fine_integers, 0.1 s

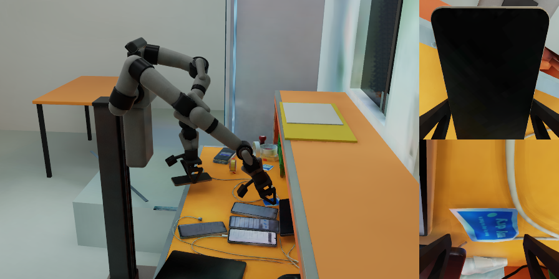R 580 -222 24, 49 9 -87, -18 98 0, 73. L 242 -129 55, 1 0 -100, -41 91 0, 77. Camera 482 -1755 828, -9 93 -34, 100 10 0
57959,-22218,2434,-2349,26164,605,7343,24170,-12851,5524,-6654,30636,56,7748

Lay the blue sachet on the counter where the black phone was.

58116,-21978,2027,-2372,26130,699,7294,24187,-12870,5525,-6648,30632,47,3650
